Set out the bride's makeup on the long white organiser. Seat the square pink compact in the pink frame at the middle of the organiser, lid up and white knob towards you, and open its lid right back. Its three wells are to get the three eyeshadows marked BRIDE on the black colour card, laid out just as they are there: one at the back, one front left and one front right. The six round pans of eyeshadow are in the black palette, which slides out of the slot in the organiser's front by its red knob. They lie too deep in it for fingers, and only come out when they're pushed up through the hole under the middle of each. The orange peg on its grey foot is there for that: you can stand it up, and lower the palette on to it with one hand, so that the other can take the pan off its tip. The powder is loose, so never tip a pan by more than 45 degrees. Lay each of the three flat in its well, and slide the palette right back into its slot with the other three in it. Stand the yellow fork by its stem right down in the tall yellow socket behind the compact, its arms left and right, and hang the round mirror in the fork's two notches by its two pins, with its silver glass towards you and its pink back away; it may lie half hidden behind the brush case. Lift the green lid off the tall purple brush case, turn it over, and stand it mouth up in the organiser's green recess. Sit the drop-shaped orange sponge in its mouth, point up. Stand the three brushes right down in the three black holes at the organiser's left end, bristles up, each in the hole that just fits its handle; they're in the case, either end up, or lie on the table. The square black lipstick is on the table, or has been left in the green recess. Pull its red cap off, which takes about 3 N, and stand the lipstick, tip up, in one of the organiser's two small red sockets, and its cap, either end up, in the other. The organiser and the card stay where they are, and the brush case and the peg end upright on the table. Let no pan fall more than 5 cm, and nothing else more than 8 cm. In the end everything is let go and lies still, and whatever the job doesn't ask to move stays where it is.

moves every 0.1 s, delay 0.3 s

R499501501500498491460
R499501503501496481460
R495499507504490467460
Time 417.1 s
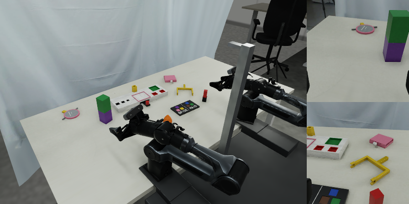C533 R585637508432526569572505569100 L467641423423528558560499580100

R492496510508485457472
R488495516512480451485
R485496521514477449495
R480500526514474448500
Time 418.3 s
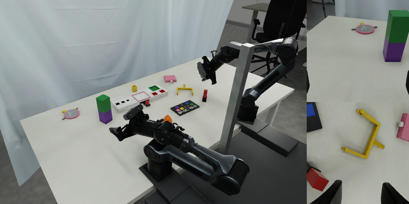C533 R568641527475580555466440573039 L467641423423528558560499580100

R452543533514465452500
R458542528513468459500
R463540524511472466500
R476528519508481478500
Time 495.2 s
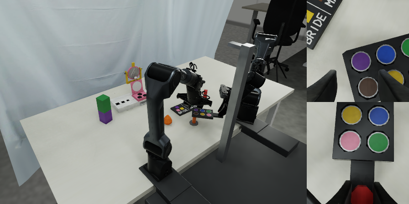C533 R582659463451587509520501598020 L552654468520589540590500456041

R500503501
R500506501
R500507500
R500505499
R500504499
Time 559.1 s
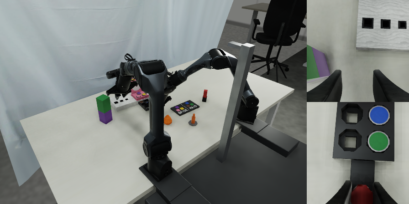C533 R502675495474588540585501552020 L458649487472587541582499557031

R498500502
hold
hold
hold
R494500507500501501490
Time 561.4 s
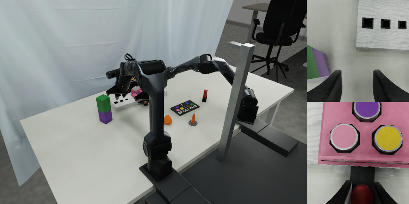C533 R489676515475588540586501551020 L458649487472587541582499557031

R499497503
R499497503
R499497503
R499498503
R499498502
R499498502
R499498502
R499498502
R499498502
R499499502
R499499502
R499499502
R500499500500500501514
R500500499500500500514
R500501498500500500510
R501502491
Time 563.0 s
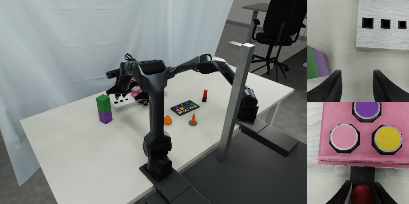C533 R489676515475588540586501551021 L458649487472587541582499557031

R507492483
R512479478499500497500
R525466475499501497500
R537461474498502497500
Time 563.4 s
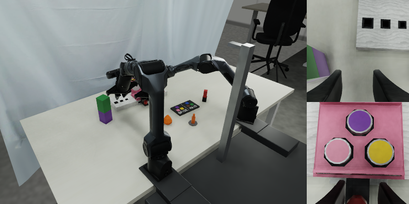C533 R489674518474587541587502550032 L458649487472587541582499557031

R557467481495507496518
R571474490494511495518
R582483496492515494509
R588489501492517493500
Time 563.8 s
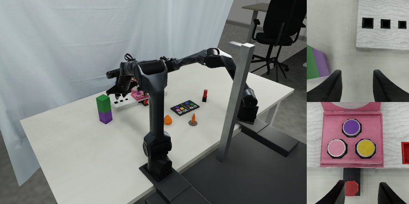C533 R495661516473587542588504548037 L458649487472587541582499557031

R591494501491519494500
R592497499491519494500
R592501496491521494500
R592504494491522494500
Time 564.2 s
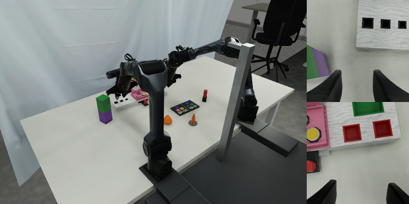C533 R519651518481589541594505533050 L458649487472587541582499557031

R592508491490524495500
R591510490488526495500
R579514492488526497500
R567517493488526498500
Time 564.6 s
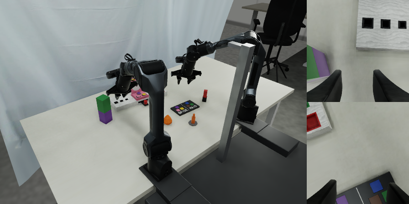C533 R548647521492592538600505508050 L458649487472587541582499557031

R547521494491519497500
R532523495492513497500
R518518492494506497500
R510514489495502498500
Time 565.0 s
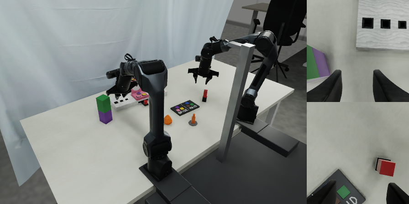C533 R572649524502595531597505478050 L458649487472587541582499557031

R504511488495500498500
R503510487496500498500
R503510487496499497500
R503510487496499497500
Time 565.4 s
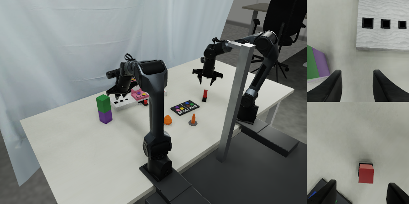C533 R577651525506596528595504469050 L458649487472587541582499557031

R502508489496499498500
R501505492497499498500
R501503495
R501502498
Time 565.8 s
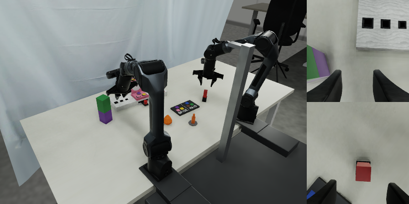C533 R578653524506596527595502468050 L458649487472587541582499557031

R501502499
hold
hold
hold
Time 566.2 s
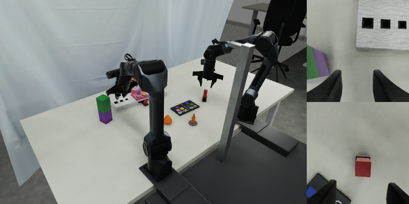C533 R578653522506597525595502469050 L458649487472587541582499557031

hold
R500510503500500501500
R498521505
R499529508
R499530511
R501524512
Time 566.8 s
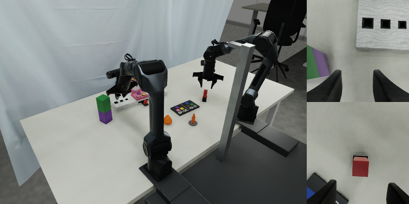C533 R578655522508597524595500469050 L458649487472587541582499557031

R501518511502501501500
R501512510
R502509508
R501505507
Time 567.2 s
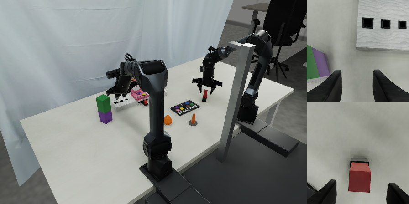C533 R579665523508597522595499469050 L458649487472587541582499557031

R500502506
R499500505
R499499505
R499499505
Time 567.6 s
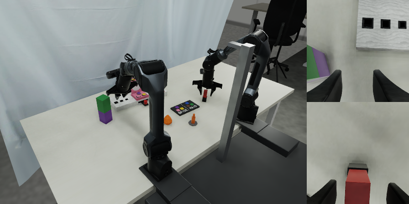C533 R580668524509597523595499469050 L458649487472587541582499557031

R499499504
R499500503501500500460
R500500501501500500460
R500500501500500500473
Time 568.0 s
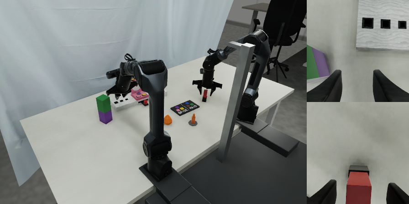C533 R580668525508597523595500469050 L458649487472587541582499557031

R500500500500500500490
R500500500500500500491
R499499500500500500491
R499499500
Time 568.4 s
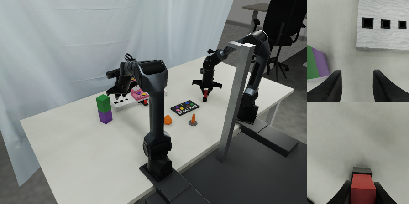C533 R580668525508597524595500468019 L458649487472587541582499557031

R500500500
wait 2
R503485498500502499490 L509500509505503500515
R506471496499503498490 L518500519509506500515
R500449498499502500490 L538502532515512500509
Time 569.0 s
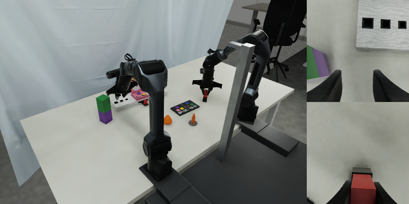C533 R580668525508597524595500468019 L458649487472587541582499557031

R492435500499499502490 L554503540518517500500
R482432504500495505490 L566501544521519501500
R478434505501493507490 L570499546522519502500
R470440510503491510490 L571497546524517505500
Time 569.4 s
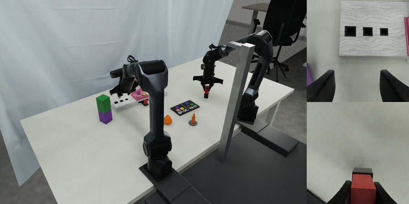C533 R580659525510597524594499467019 L464650494476582553586493550045

R463443515506489513490 L571495546525515506500
R453443520508486515490 L569493545526511511500
R447443524509484516490 L566491545526506514500
R441462528506482511490 L565498543524501518500
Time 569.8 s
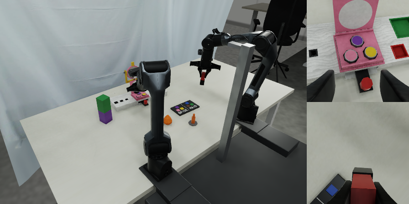C533 R571639529500596527596507474019 L488649510488564576595486527046

R439481530503480506490 L565502542522498521500
R447513527498482498490 L562508537517497522500
R457535523495484494490 L558514531512497521500
R461546524497488496490 L540511523506498515500
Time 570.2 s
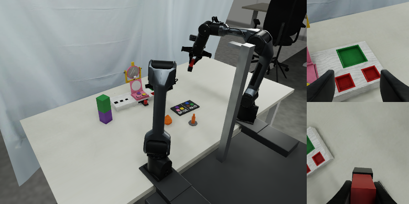C533 R554623538481593533597522493019 L512649526489539591599495514046

R461547526500490500490 L524507518503499510500
R463542525503493504490 L509501510502499505500
R468538522503494505490 L501499505
R477526515503496504490
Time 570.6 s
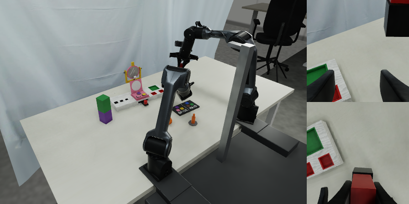C533 R540637546483596524598515508019 L531654536482524595598514515046

R484517509502497503490
R490505505502498503490
R493498503501499503490
R495495501
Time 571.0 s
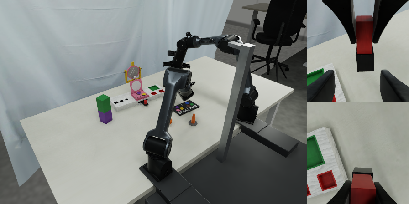C533 R532651552481595524598516514019 L531654538481523595597517516046

R495495501
R495495501
R496495501
R496495501
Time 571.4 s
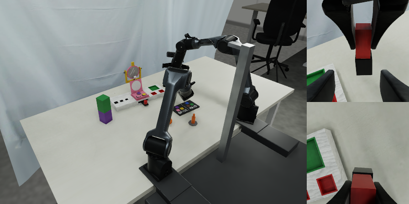C533 R531653553480595524598516515019 L531654538480522595597517516046

R497495501
R498496501
R499496501
R499497501
R500497501
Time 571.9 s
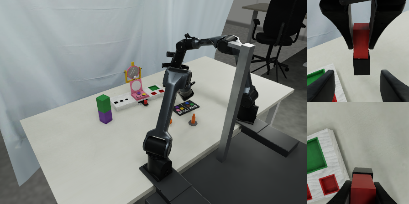C533 R530653553479595524597518515019 L531654538480522595597517516046

R500498501
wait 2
L501504510499501499500
L502509519498503498500
L499511527498502497500
L494512530498502496500
